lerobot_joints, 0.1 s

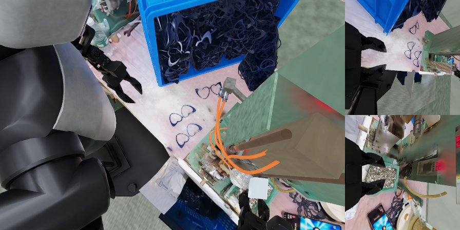R joints -153 -140 148 -99 -15 29 52, 365 -507 118, 61 31 -72, 45 -89 0, 44. L joints 32 51 -27 -151 5 55 -15, 174 70 99, 26 -56 -79, -90 -43 0, 44. Camera 156 -266 858, 14 24 -96, 86 -51 0
{"right_j1.pos": -152.6, "right_j2.pos": -139.6, "right_j3.pos": 148.5, "right_j4.pos": -99.5, "right_j5.pos": -14.9, "right_j6.pos": 28.5, "right_j7.pos": 52.4, "right_grip.pos": 47, "left_j1.pos": 32.0, "left_j2.pos": 50.7, "left_j3.pos": -26.9, "left_j4.pos": -151.0, "left_j5.pos": 4.7, "left_j6.pos": 55.1, "left_j7.pos": -15.2, "left_grip.pos": 48}

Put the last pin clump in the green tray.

{"right_j1.pos": -143.9, "right_j2.pos": -142.0, "right_j3.pos": 140.6, "right_j4.pos": -108.6, "right_j5.pos": -15.0, "right_j6.pos": 36.0, "right_j7.pos": 51.8, "right_grip.pos": 47, "left_j1.pos": 32.0, "left_j2.pos": 50.7, "left_j3.pos": -26.9, "left_j4.pos": -151.0, "left_j5.pos": 4.7, "left_j6.pos": 55.1, "left_j7.pos": -15.2, "left_grip.pos": 48}
